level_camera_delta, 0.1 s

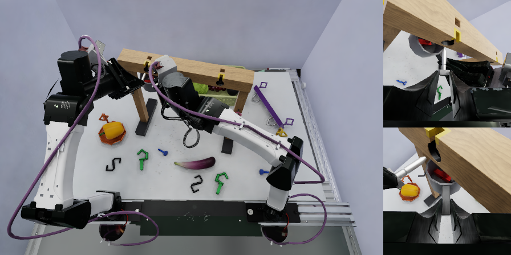R -94 602 503, -51 28 81, 84 -4 54, 14. L -159 542 478, 52 37 77, 69 -71 -13, 21. Camera 944, 1 86 51, 100 -1 0

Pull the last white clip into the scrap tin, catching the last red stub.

R492521472503485504486 L495521487479486499489
